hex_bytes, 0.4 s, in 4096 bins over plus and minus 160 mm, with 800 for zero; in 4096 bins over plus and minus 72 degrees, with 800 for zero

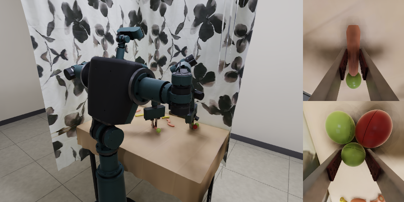R 301 636 1226, 13 97 21, -48 25 -84, 36. L 20 617 1168, -1 100 -2, 88 1 47, 17. Camera 656, 0 34 94, 100 0 0

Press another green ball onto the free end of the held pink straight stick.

7F17EC7C9800800800C10800800800800800800FB1
